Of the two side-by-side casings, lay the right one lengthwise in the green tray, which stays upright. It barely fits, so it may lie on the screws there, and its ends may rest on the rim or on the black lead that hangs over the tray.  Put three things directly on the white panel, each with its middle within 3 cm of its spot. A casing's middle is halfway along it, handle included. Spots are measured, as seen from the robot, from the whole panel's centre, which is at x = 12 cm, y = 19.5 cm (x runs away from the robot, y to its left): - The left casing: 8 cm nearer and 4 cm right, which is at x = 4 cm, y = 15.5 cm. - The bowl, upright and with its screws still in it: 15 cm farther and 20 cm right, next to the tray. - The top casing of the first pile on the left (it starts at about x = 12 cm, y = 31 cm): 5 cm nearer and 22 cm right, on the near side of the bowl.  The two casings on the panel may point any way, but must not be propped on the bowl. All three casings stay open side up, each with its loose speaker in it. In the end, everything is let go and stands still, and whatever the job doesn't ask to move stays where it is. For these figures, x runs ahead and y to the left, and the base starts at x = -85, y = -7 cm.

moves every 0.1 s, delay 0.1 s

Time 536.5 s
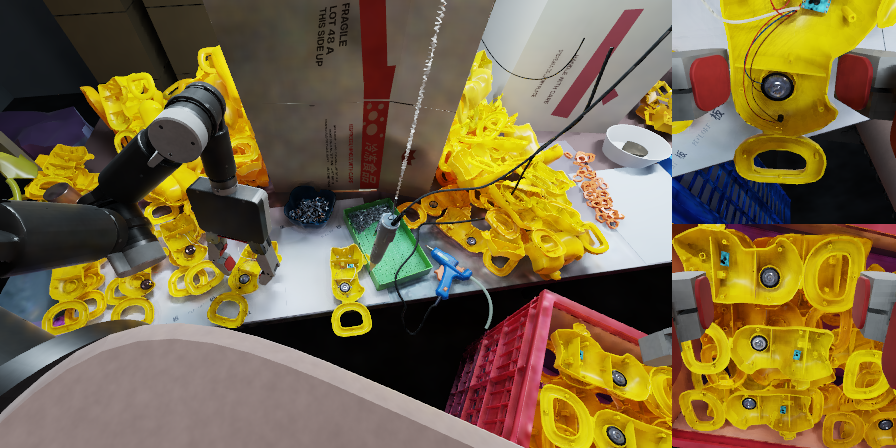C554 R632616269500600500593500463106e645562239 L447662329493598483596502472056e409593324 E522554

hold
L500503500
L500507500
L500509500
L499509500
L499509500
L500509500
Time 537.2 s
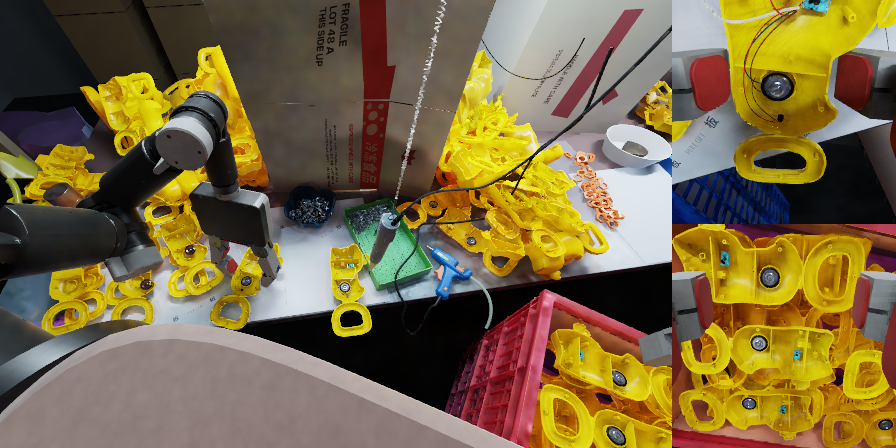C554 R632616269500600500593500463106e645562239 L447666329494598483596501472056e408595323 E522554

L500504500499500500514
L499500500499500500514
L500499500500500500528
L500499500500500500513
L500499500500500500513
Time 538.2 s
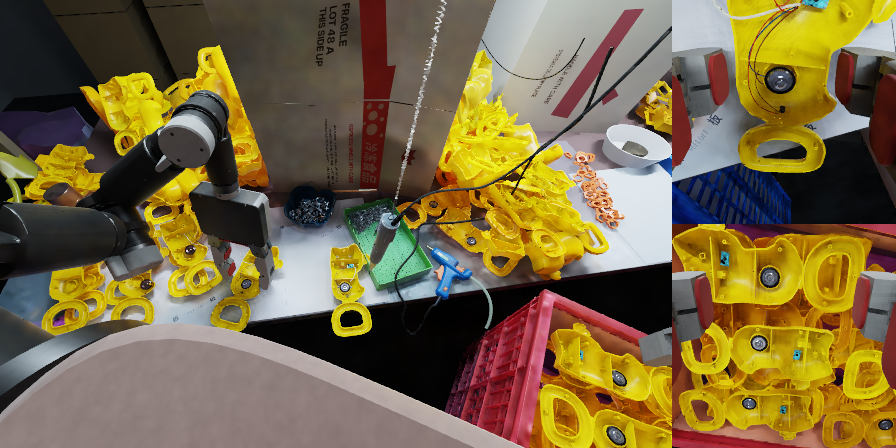C554 R632616269500600500593500463106e645562239 L446664329493598482596502472083e408594324 E522554

L503472503501500500522
L503472504501500500519
L502484504500500500505
L501496501
hold
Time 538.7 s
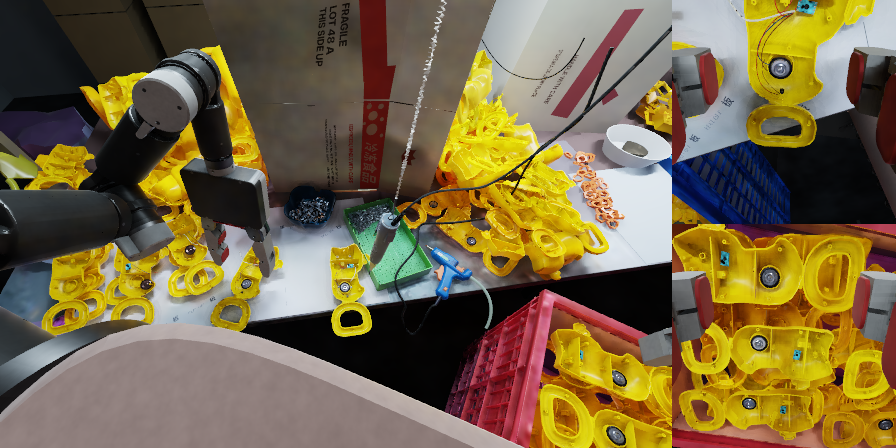C554 R632616269500600500593500463106e645562239 L447652331493598483596502472101e412587328 E522554

hold
hold
hold
hold
hold
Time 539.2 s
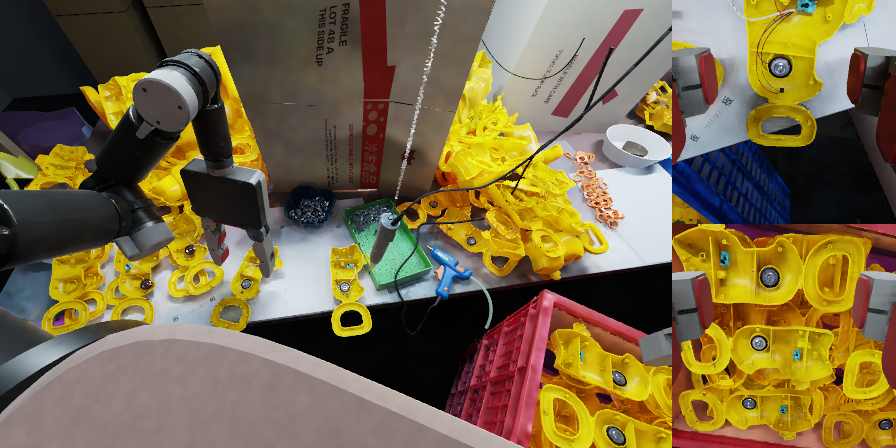C554 R632616269500600500593500463106e645562239 L447652331493598483596502472102e412587328 E522554

hold
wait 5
B505501494
B509503489
B513504484
B516505482
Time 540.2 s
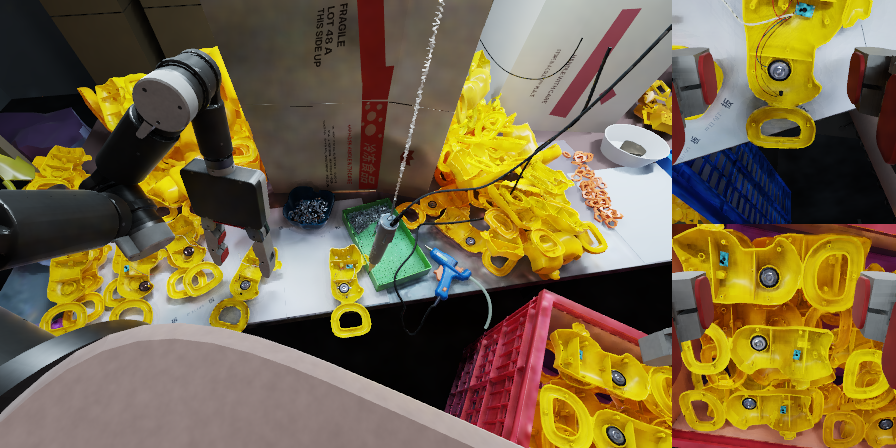C553 R625618270500600500592500462106e638564241 L442654334492598483596502471102e406589332 E522554

B516505480
B516504480
B516504479
B516504479
B516504479
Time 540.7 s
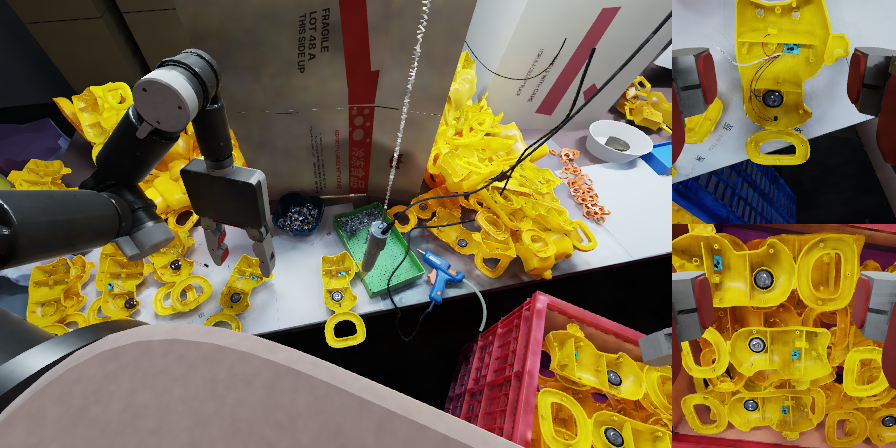C553 R630614271500600500593500462106e643560241 L446650334493598483596502471102e410585331 E522554

B517504479
B517504479
B517504479
B516504479
B512503485
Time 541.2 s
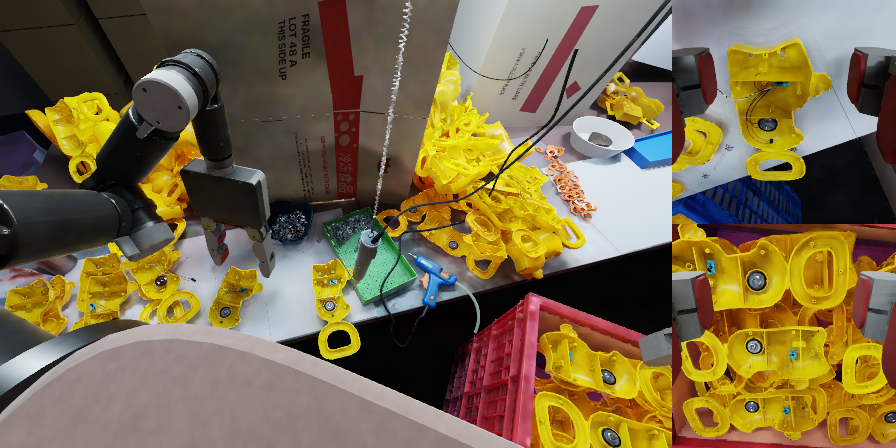C553 R631610269500600500593500463106e644556240 L446646332493598483596502472102e411581329 E522554

B507501490
B504500495
hold
hold
hold
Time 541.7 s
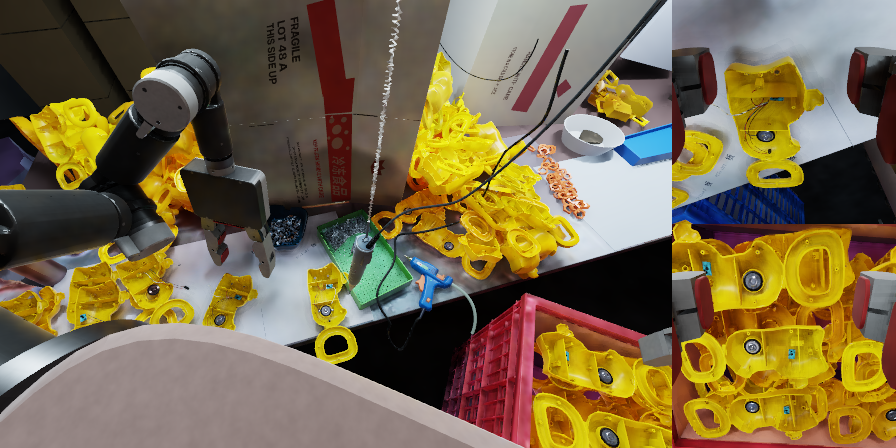C554 R628615271500600500593500463106e641561242 L444651334493598483596502472102e409586331 E522554

hold
L503500499e501501500
L509502497501496500500e506503498
L517504493502492500500e511506496
L526505488502489500500e516507495
L532506485502487499500e519508493
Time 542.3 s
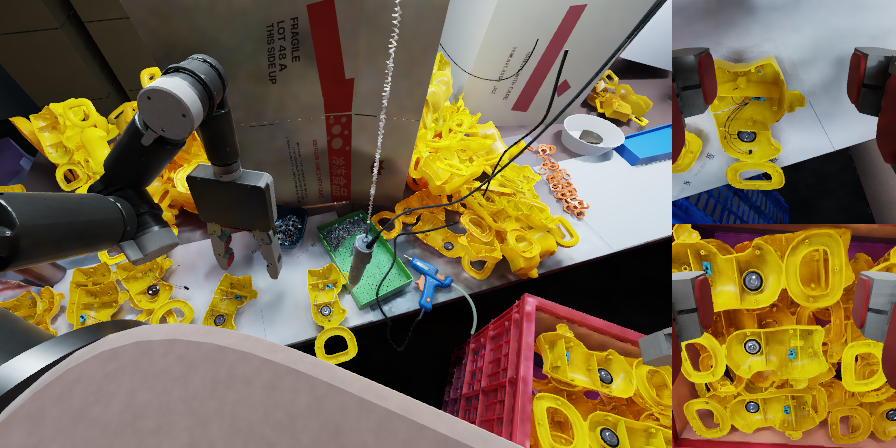C554 R628615271500600500593500463106e641561242 L449652332494599484598503481102e412587330 E522554

L537505482501486498500e522509491
L540503479501484498500e524509490
L541501477501484497500e523508489
L539500477500485496500e521508489
L535498479500486497500e520506489
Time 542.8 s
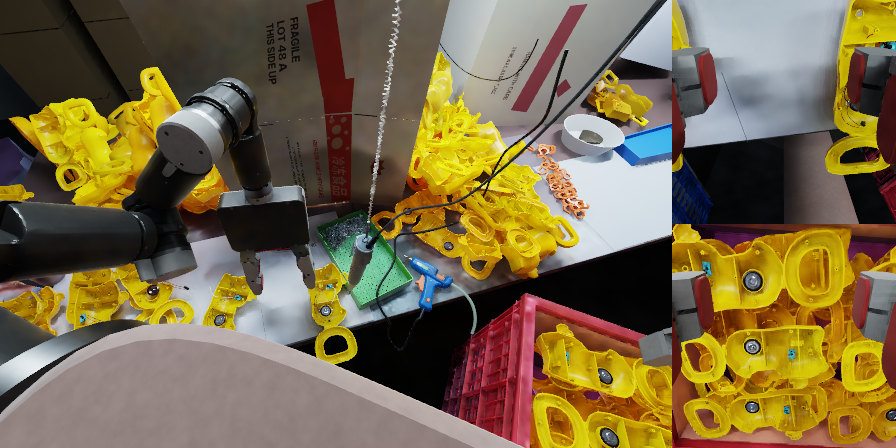C554 R628615271500600500593500463106e641561242 L470654322503599486599499512102e424592325 E522554

L530497481499489497500e518504491
L523497485499492497500e512503493
L513498491500495498500e507502496
L505499496e503500498
hold
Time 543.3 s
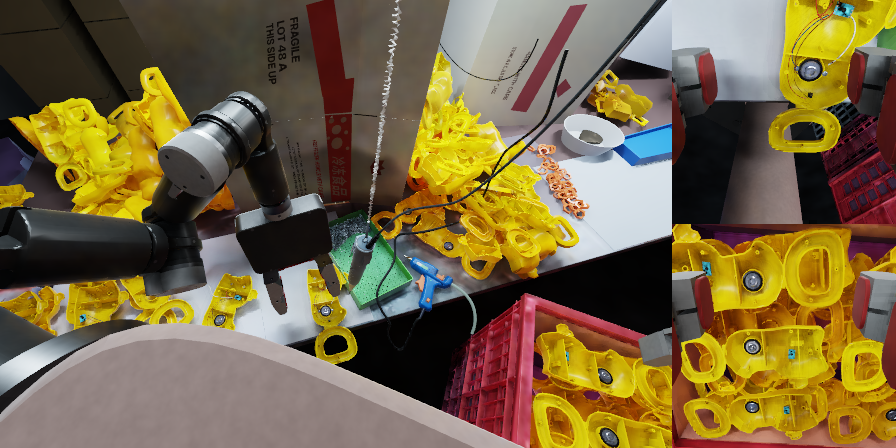C554 R628615271500600500593500463106e641561242 L482653314510599486596495528102e431594321 E522554

hold
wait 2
L505502501
L509504502
L510505502
L510505501
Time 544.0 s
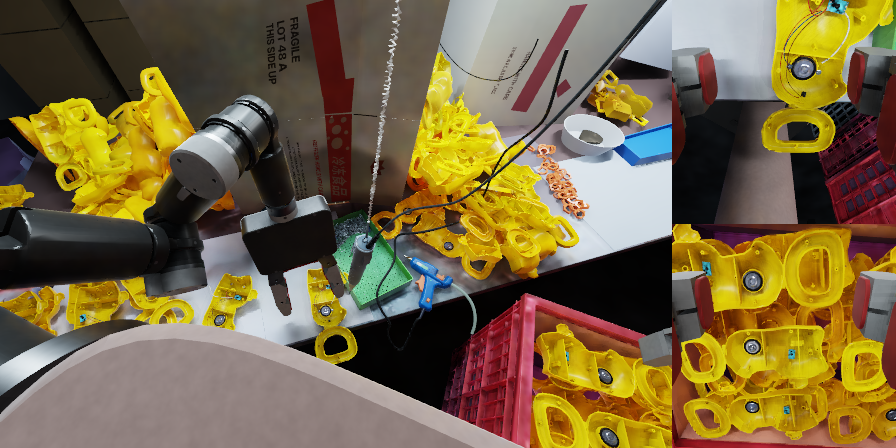C554 R628615271500600500593500463106e641561242 L485654314510598486596495528102e432594321 E522554

L509506501
L508508501
L505509500e506504493
L503510499499500501500e505506492
L502511497
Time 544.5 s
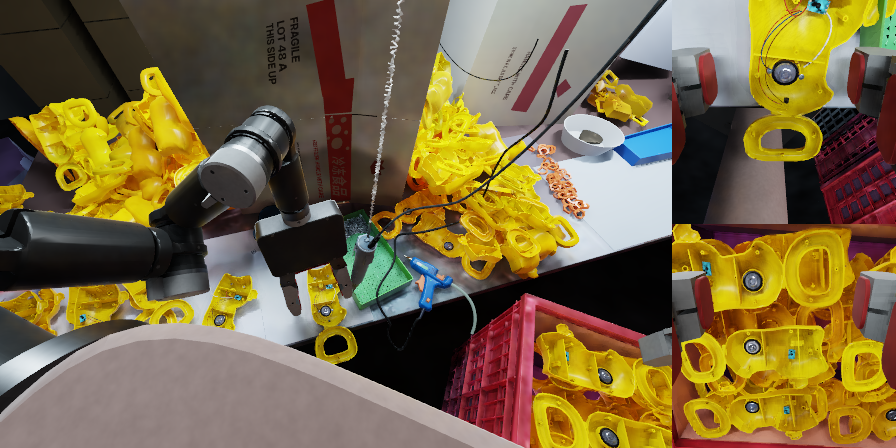C554 R628615271500600500593500463106e641561242 L489658315510599486596495528102e434594319 E522554

L501512498
L501512498
L501511498
L500511498
L500512498e501510490
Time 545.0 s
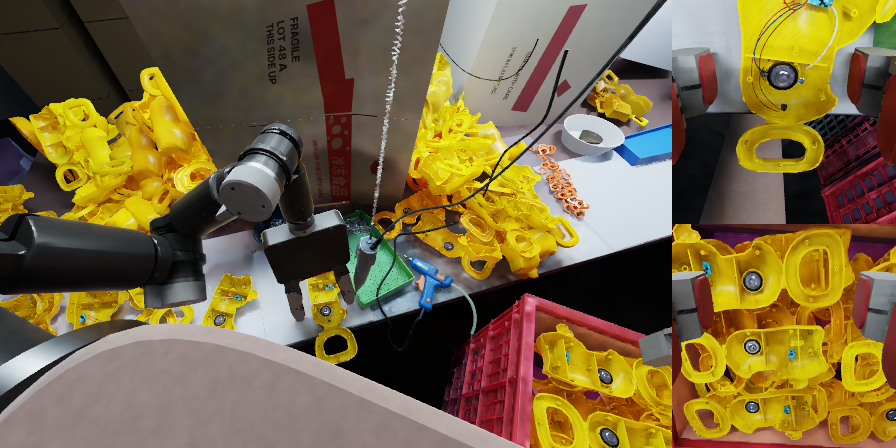C554 R628615271500600500593500463106e641561242 L490664314510598485596495528102e433597317 E522554

L500508499500500500486e504509489
L501503498500500500486
L500501499500500500486
L500500500500500500489
L500500500500500500494
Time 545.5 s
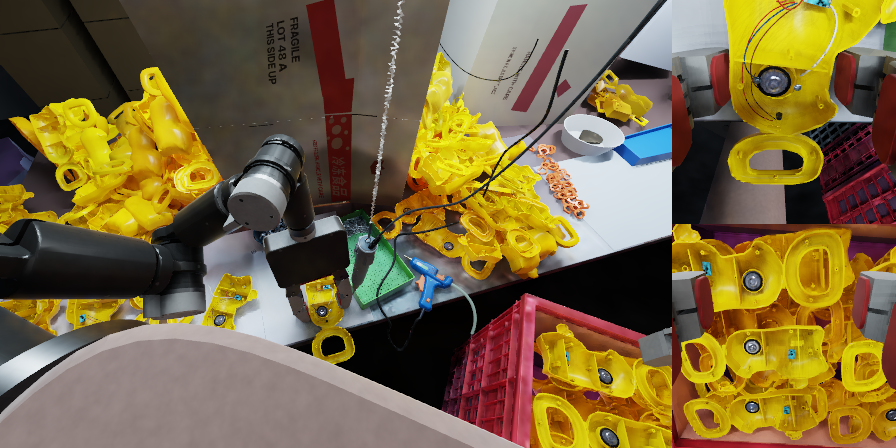C554 R628615271500600500593500463106e641561242 L490667313509599486596495528074e433600314 E522554

L500500500500500500492
L500500500500500500493e504503494
L500500500500500500492e505503493
L501499498500500500489
L500499500500500500491
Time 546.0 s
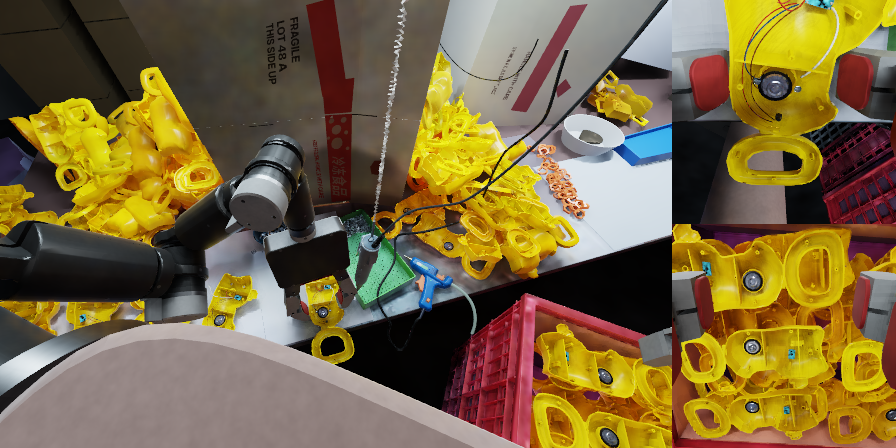C554 R628615271500600500593500463106e641561242 L490667313509599486596495528058e434601313 E522554

L492487501500500500491
L484475502500500500491
L483473507
L483475512
L482475513
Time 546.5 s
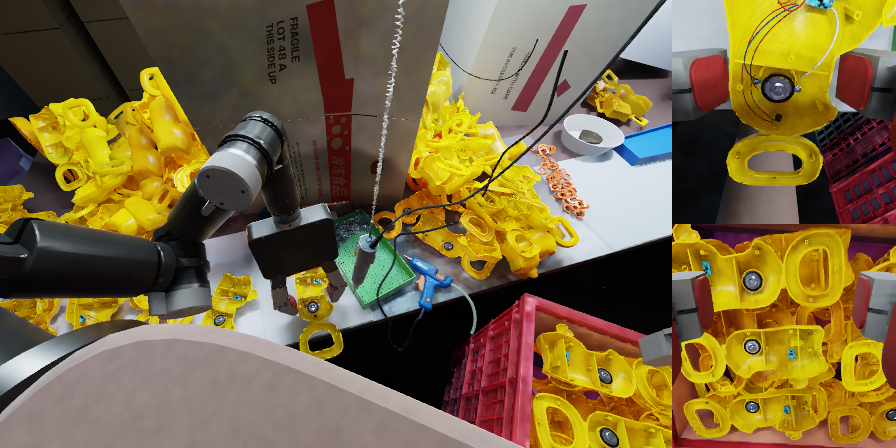C554 R628615271500600500593500463106e641561242 L484658315509598485596496528058e434599315 E522554

L482475513
L491486508
L499496502
hold
hold
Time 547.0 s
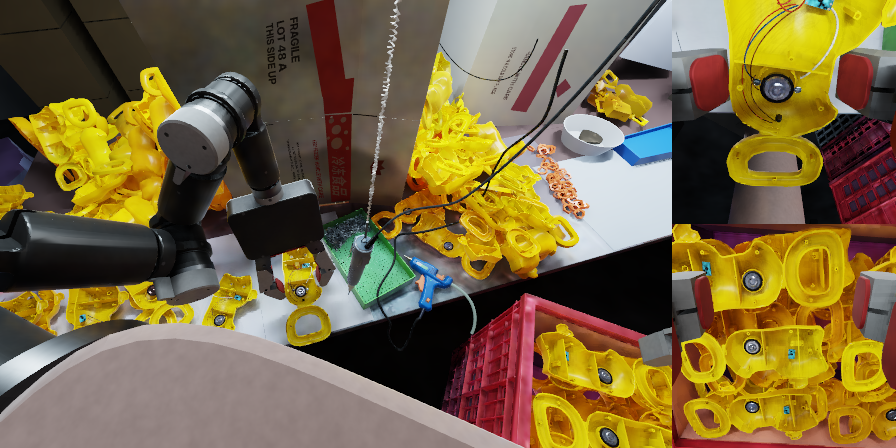C554 R628615271500600500593500463106e641561242 L478650320509599486596495528058e434595318 E522554

hold
hold
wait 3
L501501504e500498502
L505501514501502500490e497493507
L509502528502503499490e494487513
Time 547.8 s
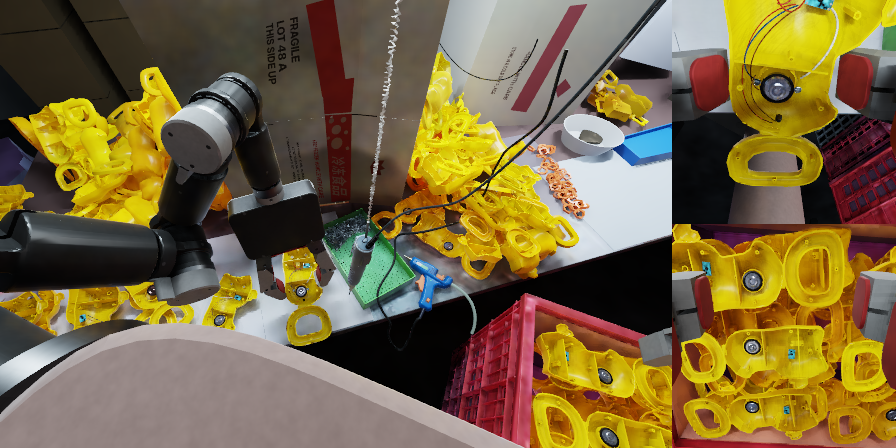C554 R628615271500600500593500463106e641561242 L479651320509598485596495527058e434594319 E522554

L510502542503503499490e491482517
L509502553504503498490e490478519
L506500559505502497490e489477518
L501499559506501498490e490478516
L499498549505501498490e492481512
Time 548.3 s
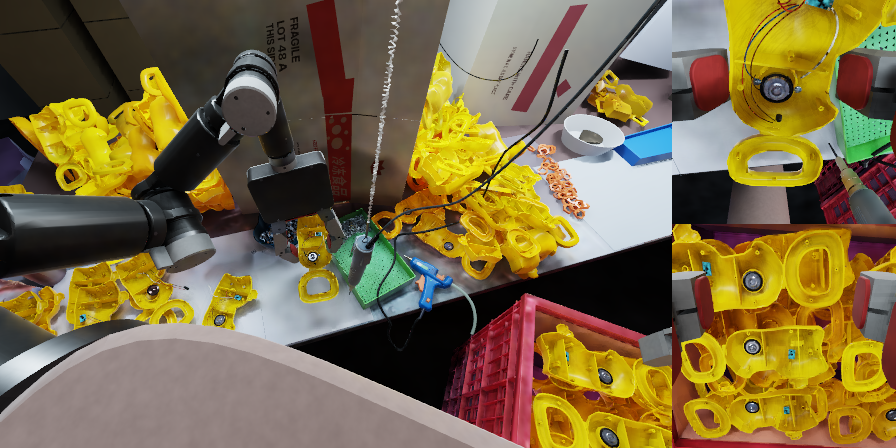C554 R628615271500600500593500463106e641561242 L484652346513599491597489520058e430585327 E522554

L498498531503500499490e495488507
L498498512e498496503
L500499502
hold
hold
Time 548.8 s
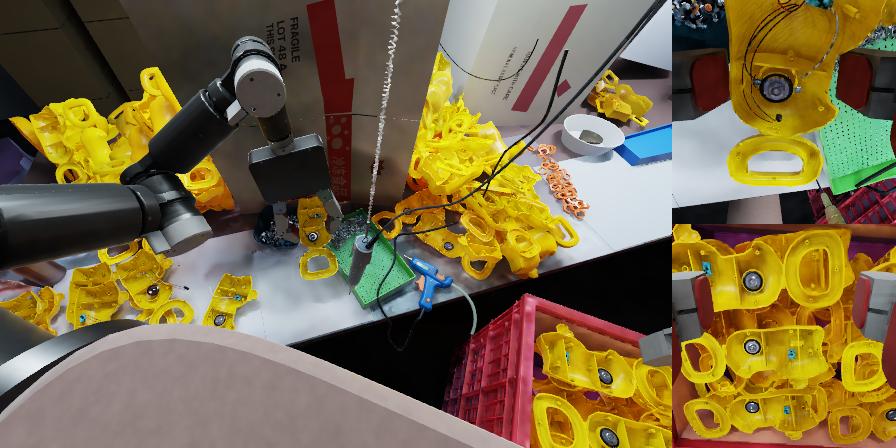C554 R628615271500600500593500463106e641561242 L483651357514599495597487520058e428580330 E522554

hold
L505501502500497499490
L511502503500494499490
L512503503501494500490
L513503503501494500490
L513503503500494500490
L512503503500494500490
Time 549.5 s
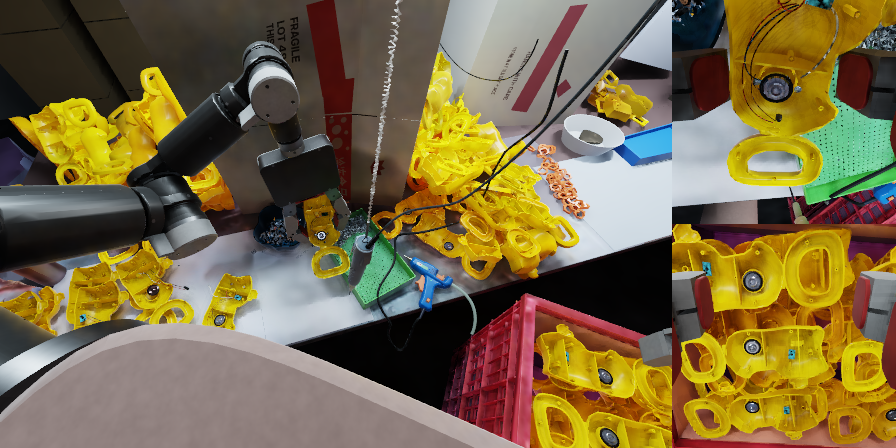C554 R628615271500600500593500463106e641561242 L489653359515599498594486530058e431580329 E522554

L512502503500494500490
L512503503500494500490
L513503503501493500490
L513502503501493500490
L513502503500494499490
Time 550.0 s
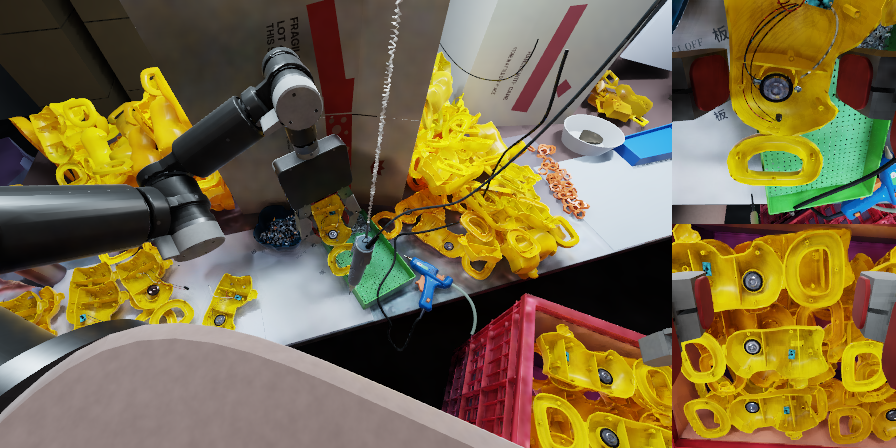C554 R628615271500600500593500463106e641561242 L496654361515599500590486542058e436578328 E522554

L513502504500494499490
L512503504501494500490
L512503503501494500490
L512504502501494501490
L511505501502495501490
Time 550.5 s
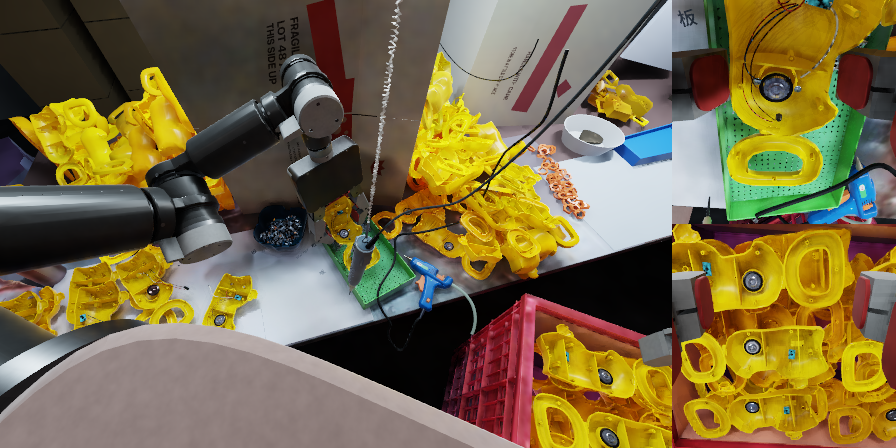C554 R628615271500600500593500463106e641561242 L503656363516599503584485552058e441577326 E522554

L508507497504497502490
L505510494504499503490
L506508491
L507505489
L507504489499500500490e499500501
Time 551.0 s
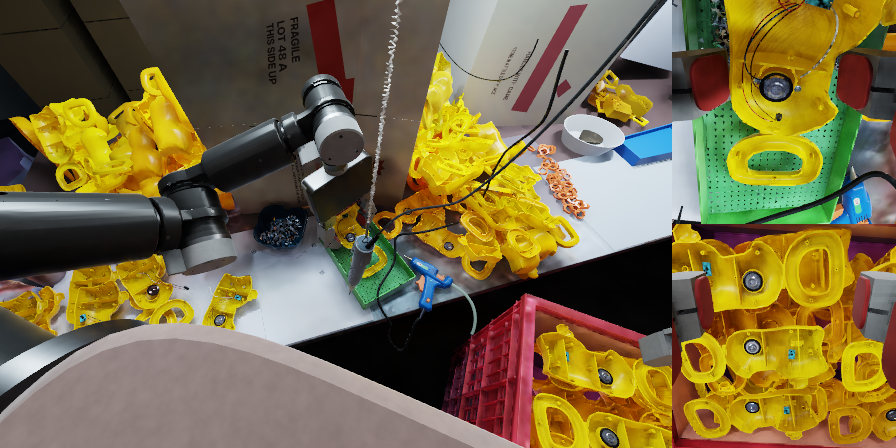C554 R628615271500600500593500463106e641561242 L507659361512599509582484555058e445578323 E522554

L507503488e498498502
L505504489498500500490
L506504489497500499490
L506505489496500499490
L506506490495500499490
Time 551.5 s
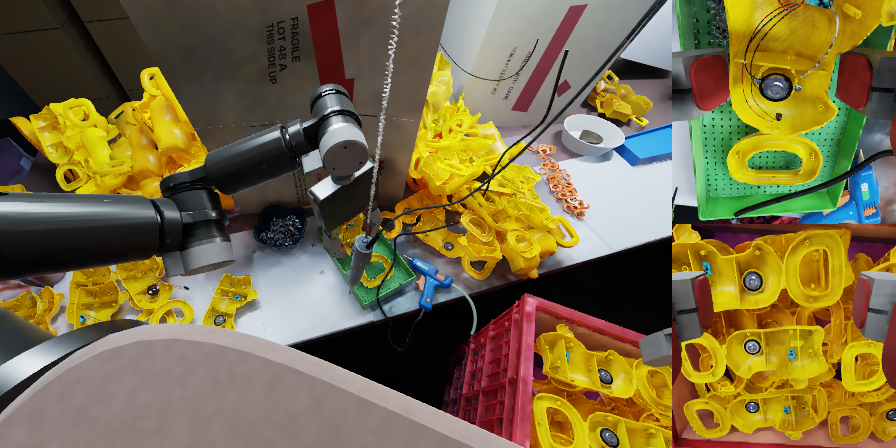C554 R628615271500600500593500463106e641561242 L511662355513599506582486555058e445578323 E522554

L503503495497500500514
L500499499499500500512
L500499500500500500524e496496505
L500500500500500500513e496496505
L498499501500500500512
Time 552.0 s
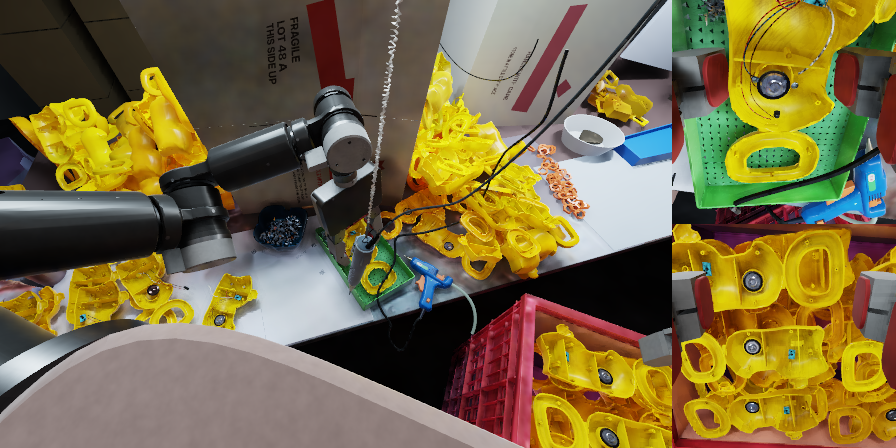C554 R628615271500600500593500463106e641561242 L512663352514599501582488556074e446576323 E522554

L500499500500500500513
L500492499
L498485499
L497475500
L495468500
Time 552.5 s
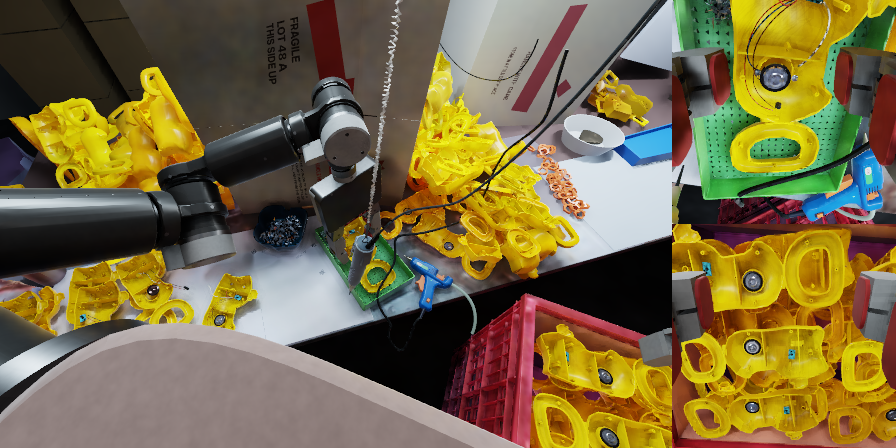C554 R628615271500600500593500463106e641561242 L511658352513599501582488555081e446574324 E522554

L496465500500499499515
L496465500500499500513e497479508
L498480500e498485506
L500495501
hold
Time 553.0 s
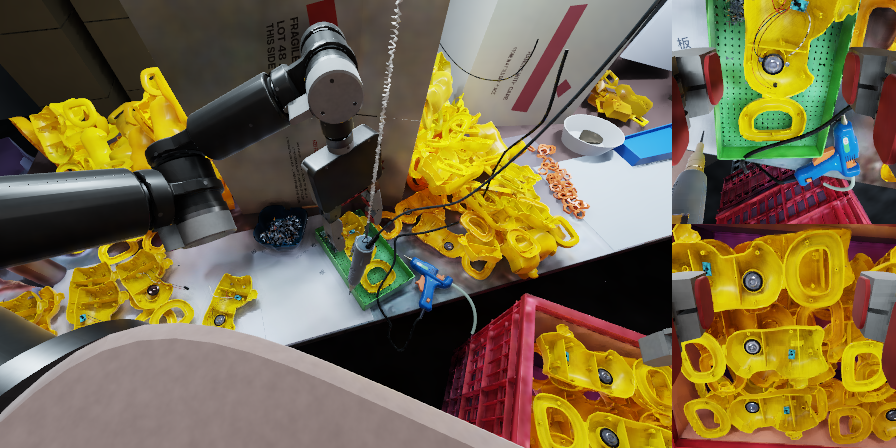C554 R628615271500600500593500463106e641561242 L510643352514599502582487556092e445566326 E522554

hold
hold
hold
hold
hold
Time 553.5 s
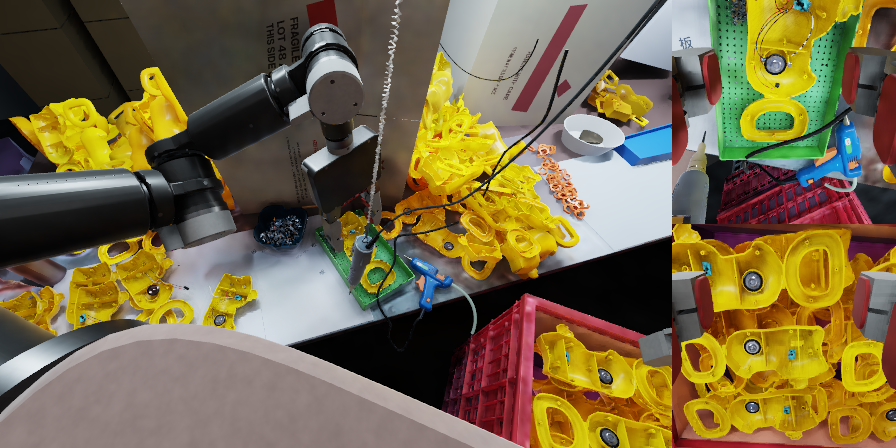C554 R628615271500600500593500463106e641561242 L509644352514599501582488556094e445566326 E522554

hold
hold
hold
hold
hold
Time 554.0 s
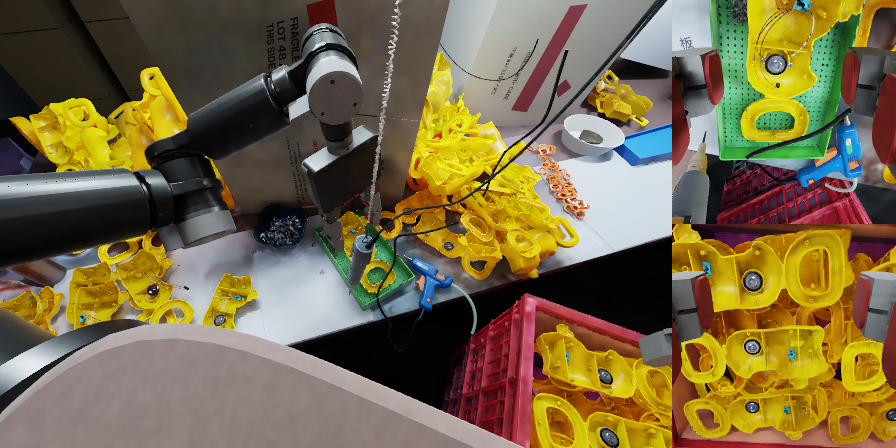C554 R628615271500600500593500463106e641561242 L509644352514599501582488556094e445566327 E522554

hold
hold
hold
hold
hold
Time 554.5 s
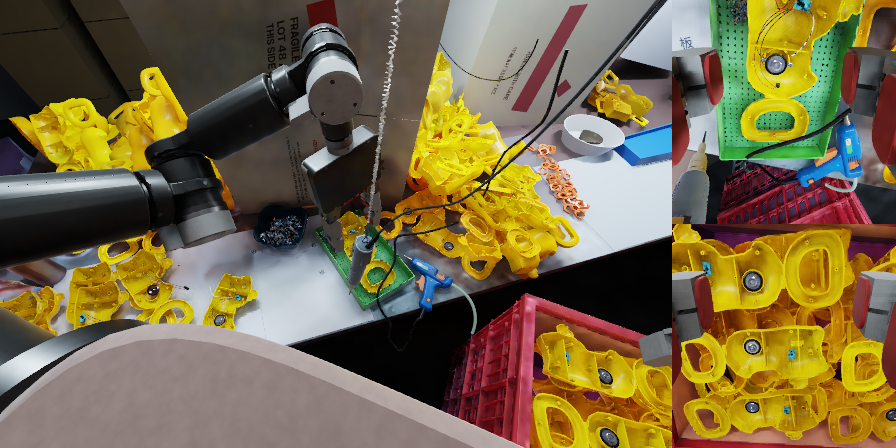C554 R628615271500600500593500463106e641561242 L509644352514599501582488556093e445566327 E522554

hold
hold
hold
hold
hold
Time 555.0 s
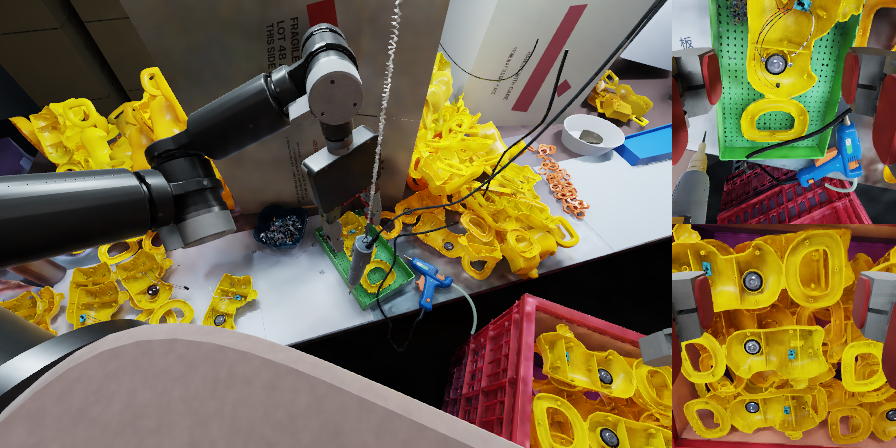C554 R628615271500600500593500463106e641561242 L509644352514599501582488556094e445566326 E522554

hold
B496498506
B492497511
B487496516
B484496519
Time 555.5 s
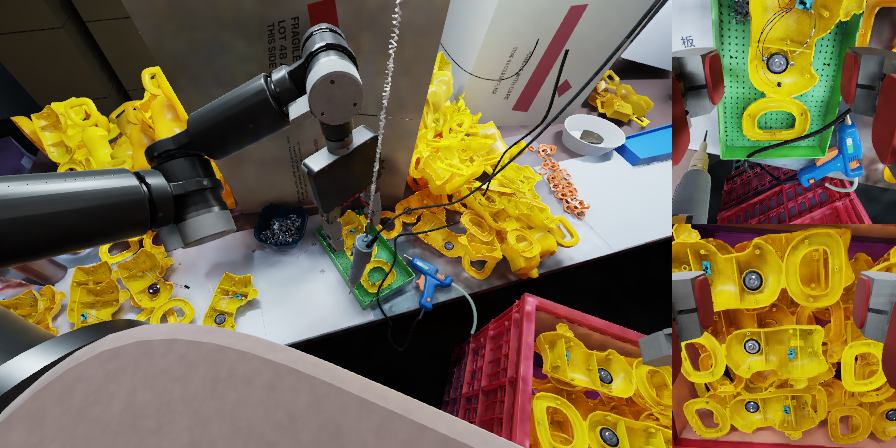C554 R628615271500600500593500463106e641561242 L509644351514599501582488556093e445566326 E522554

B483496520
B483497521
B483497521
B483497521
B483497521
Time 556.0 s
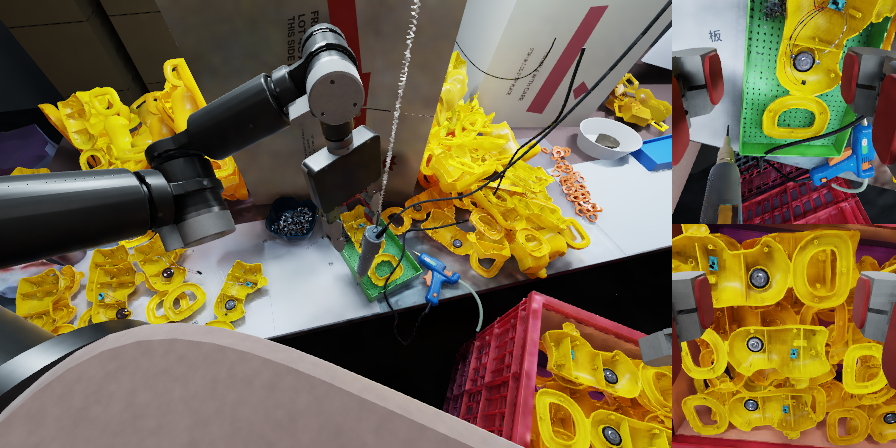C553 R627614270500600500593500462106e640560240 L509643350514599501582488556093e445566325 E522554

B483496521
B483496522
B483496522
B483497521
B483497521
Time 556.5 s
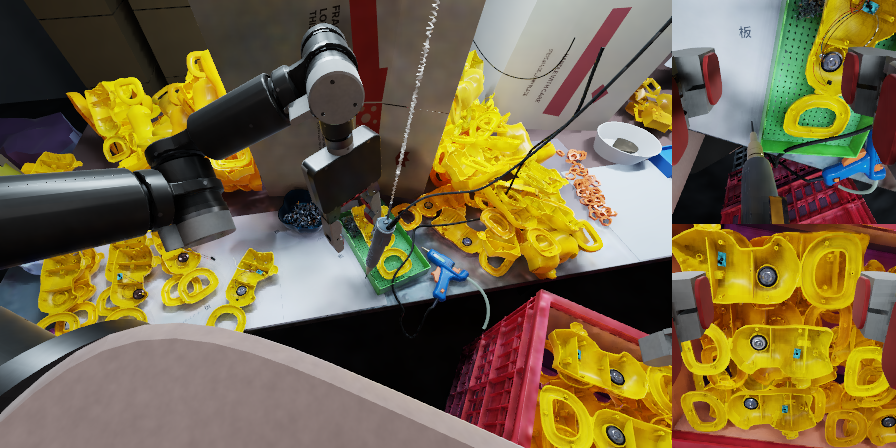C553 R625618270500600500593500463106e638564241 L506647351514599501582488556094e442570326 E522554

B483497521
B487498516
B492499510
B496500506
hold
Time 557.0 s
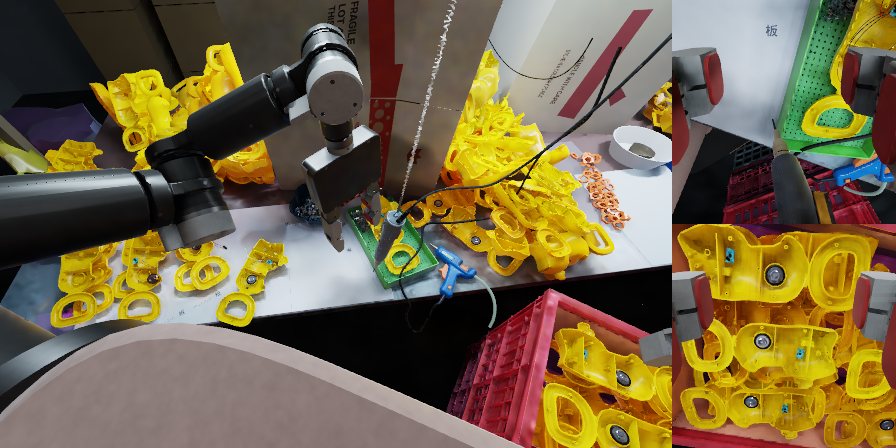C554 R627614269500600500593500463106e640561239 L508644348514599501581488557094e444566323 E522554

hold
hold
hold
hold
hold
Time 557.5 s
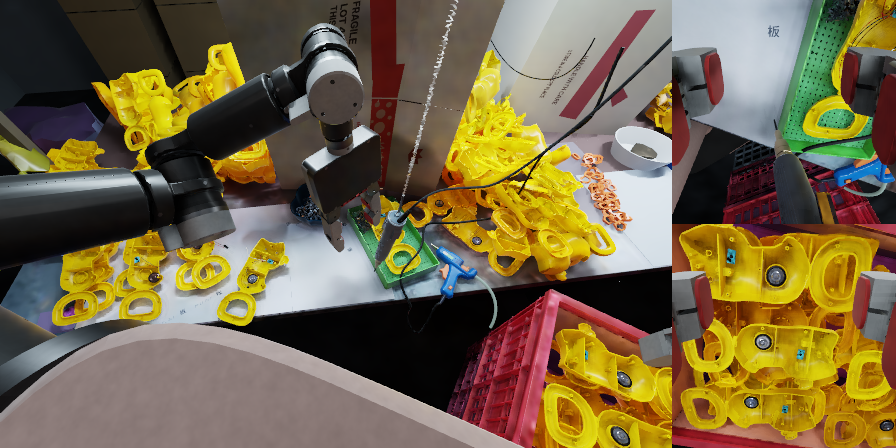C554 R627614269500600500593500463106e640561239 L508644348514599501582488557093e444566323 E522554

hold
hold
hold
hold
hold
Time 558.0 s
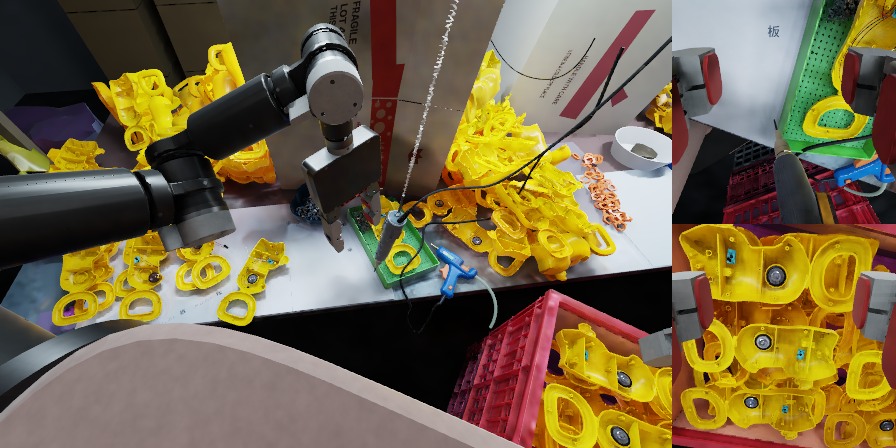C554 R627614269500600500593500463106e640561239 L508644348514599501582488557093e444566323 E522554

hold
hold
hold
hold
hold
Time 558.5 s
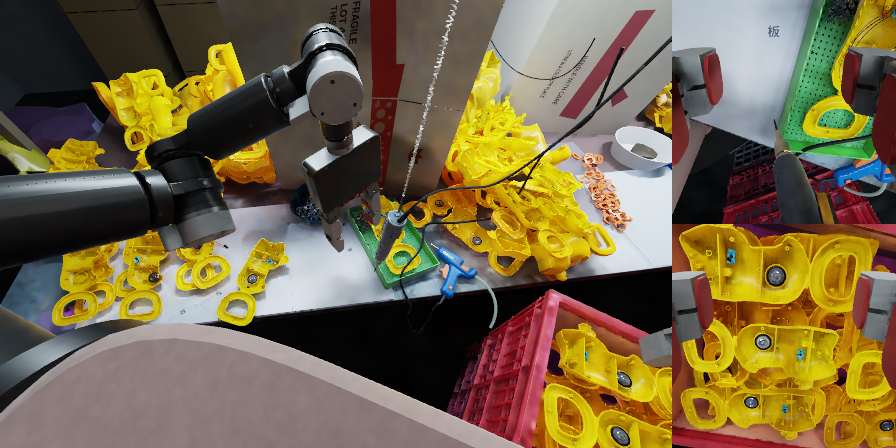C554 R627614269500600500593500463106e640561239 L508644348514599501582488557094e444566323 E522554

hold
hold
hold
hold
L495502501499500500500e495503502
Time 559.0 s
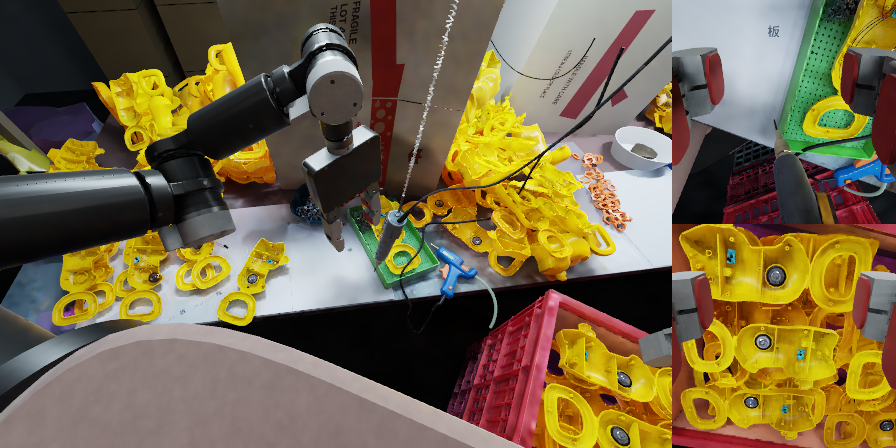C554 R627614269500600500593500463106e640561239 L508644348514599501582488557093e443567323 E522554

L484506501497498500500e487509506
L468510502494495500500e476515510
L453513504492494500500e465520512
L439514505492492500500e455524511
L426514506493491501500e446525509
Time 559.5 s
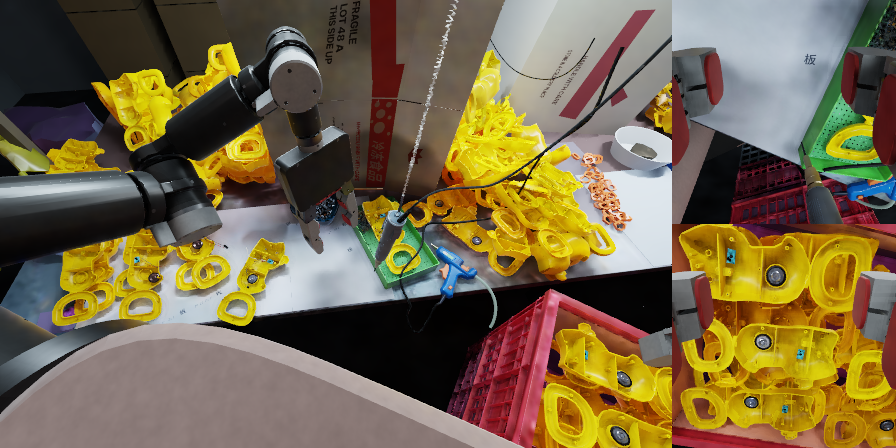C554 R627614269500600500593500463106e640561239 L491648350514599493577493563093e431573327 E522554

L417512506494491501500e440522505
L410507505496491503500e437518500
L405503503498492505500e438512496
L406498501501493506500e439507492
L410494499503494507500e444502489
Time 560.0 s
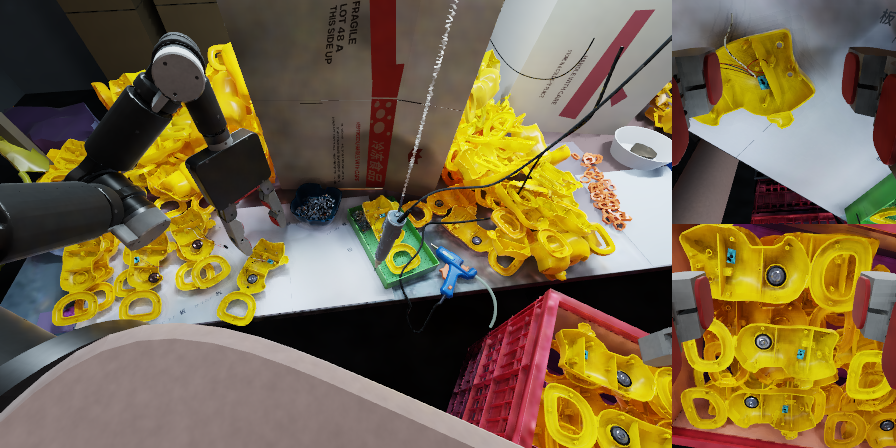C554 R627614269500600500593500463106e640561239 L444652351510599488566503575093e400582328 E522554

L418491497503496508500e452498488
L432489496503498508500e462494489
L449491496503499506500e472495491
L471494498502499504500e484497494
L490498499e495498498
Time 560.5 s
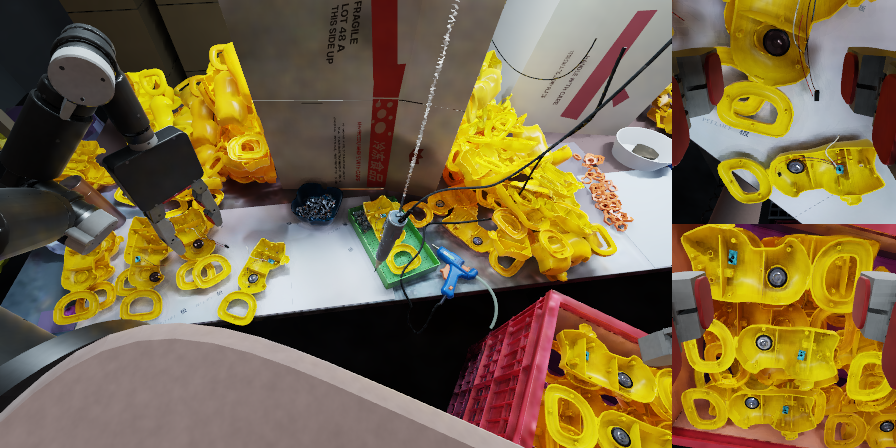C554 R627614269500600500593500463106e640561239 L408647350498600493562507579094e379581322 E522554

hold
hold
hold
hold
hold
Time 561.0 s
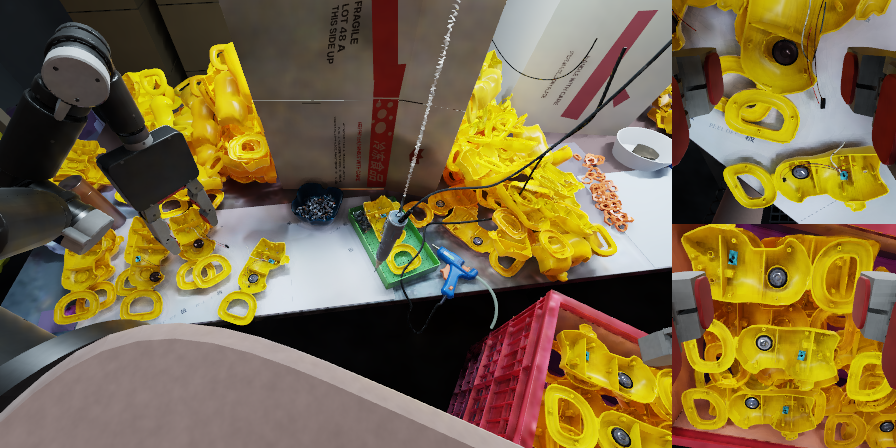C554 R627614269500600500593500463106e640561239 L407647350497600493561507579093e378581322 E522554

hold
hold
hold
hold
hold
